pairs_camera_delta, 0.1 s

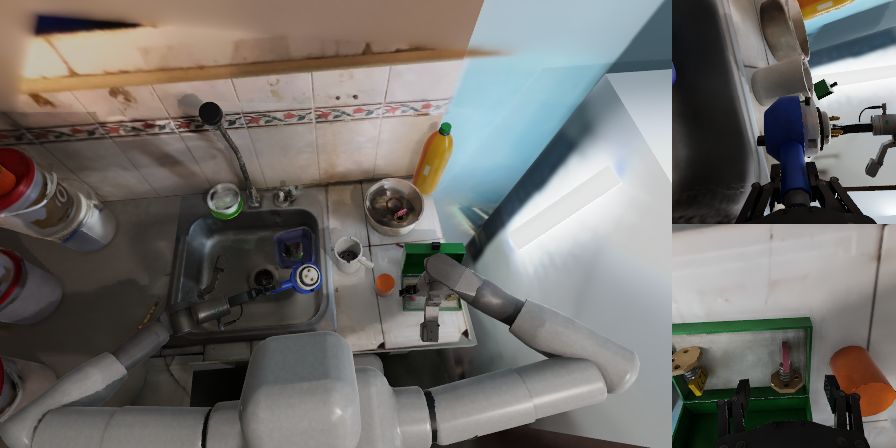R 238 206 1009, 2 36 93, -100 1 2, 71. L -170 180 991, 88 -25 40, 32 -31 -90, 24. Camera 1238, -2 -45 -89

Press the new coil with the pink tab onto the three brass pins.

R: position x=+0 y=+1 z=+5 grip=-23 | L: rotation rx=+0.1 ry=-0.1 rz=+0.0 grip=-24
